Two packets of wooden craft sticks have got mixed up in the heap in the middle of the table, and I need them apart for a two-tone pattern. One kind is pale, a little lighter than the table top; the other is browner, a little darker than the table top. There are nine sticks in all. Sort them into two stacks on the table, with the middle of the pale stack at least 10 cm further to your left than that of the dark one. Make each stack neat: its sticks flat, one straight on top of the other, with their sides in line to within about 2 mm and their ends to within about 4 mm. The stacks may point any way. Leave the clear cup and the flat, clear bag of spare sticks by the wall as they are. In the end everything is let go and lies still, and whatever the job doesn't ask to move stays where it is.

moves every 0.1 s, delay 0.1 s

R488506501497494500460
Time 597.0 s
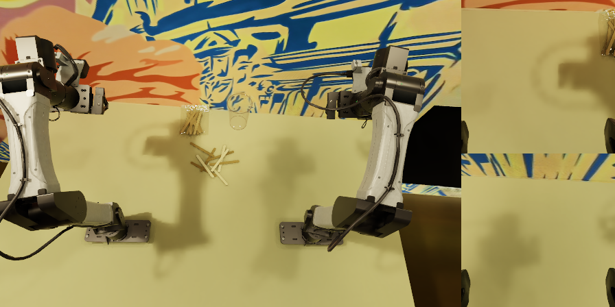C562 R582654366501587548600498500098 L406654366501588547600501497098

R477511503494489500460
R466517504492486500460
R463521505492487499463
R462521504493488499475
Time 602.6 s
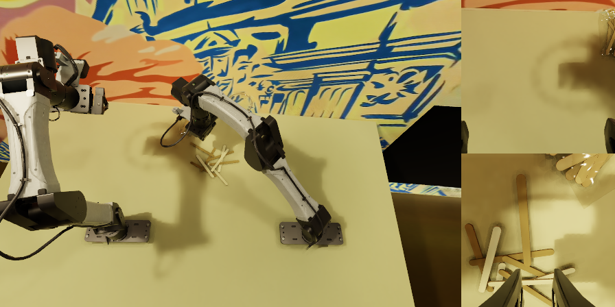C562 R480714377500600500555500584023 L406654366501588547600501497098

R502505499
R498512499
R496519498499499499500
R494530495499498499500
R493537493498497498500
R496528492498497498500
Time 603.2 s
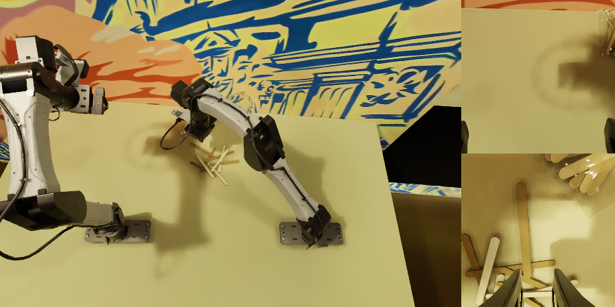C562 R479719377500600500554500584023 L406654366501588547600501497098

R496523494
R498525495
R499524495
R500519495
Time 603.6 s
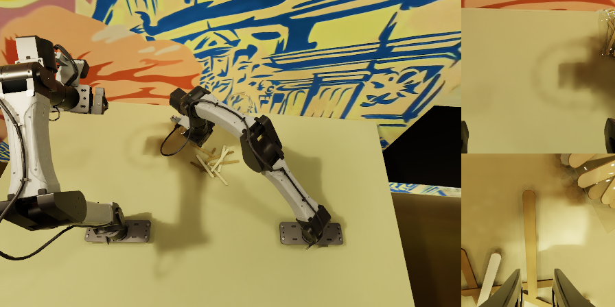C562 R477724376500600500553500585023 L406654366501588547600501497098

R501518495
R501518496
R500519496
R501519496
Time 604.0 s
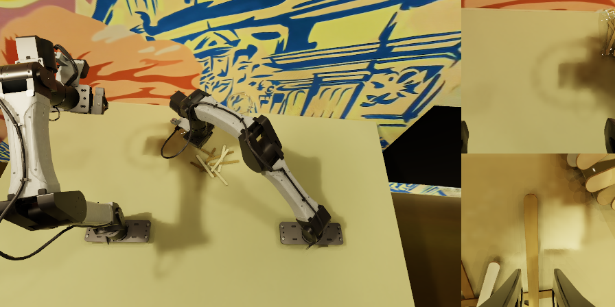C562 R477727376500600500553500585023 L406654366501588547600501497098

R501520496498500498500
R502520495498500497500
R502518495498500498500
R502518495498500497500
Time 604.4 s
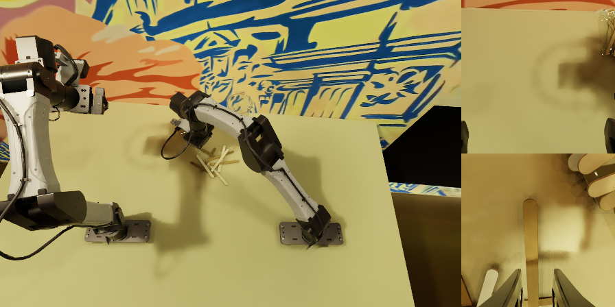C562 R477729376499600501553500585023 L406654366501588547600501497098

R503516495497500497500
R502514496498499498500
R502514496498499498500
R502514496498499498500
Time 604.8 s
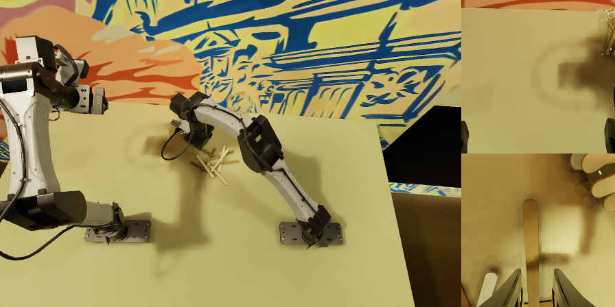C562 R477730376500600501553500585023 L406654366501588547600501497098

R502513496498499498500
R501510497
R501505498
hold
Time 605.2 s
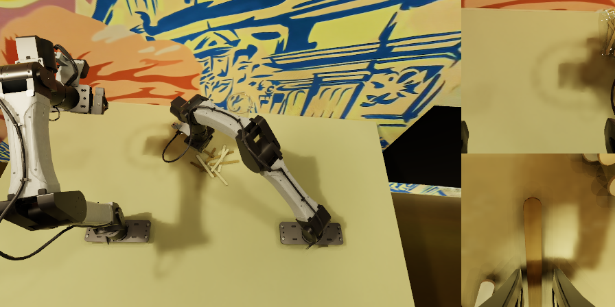C562 R477733375502600499553500585023 L406654366501588547600501497098

hold
hold
R500500500500500500484 L500500500500500500460
R500500500500500500484 L500500500500500500460
R499498500500500500493 L500500500500500500460
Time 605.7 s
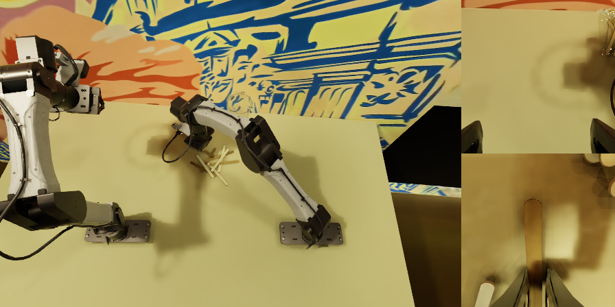C562 R477733375502600499553500585011 L406654366501588547600501497068

R499497500 L500500500500500500460
R497487503502500503500 L500500500500500500471
R494478505504500505500 L500500500500500500491
R492470506505500506500 L508506499497503500500
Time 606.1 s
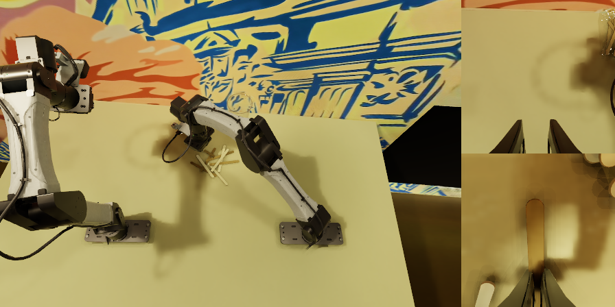C562 R477733375502600499553500585008 L406654366501588547600501497019

R491461508506500508500 L517511499495505500500
R501459505506506508500 L528519499493507500500
R511456502506512507500 L533523498492507501500
R514458501505513506500 L526518498494504501500
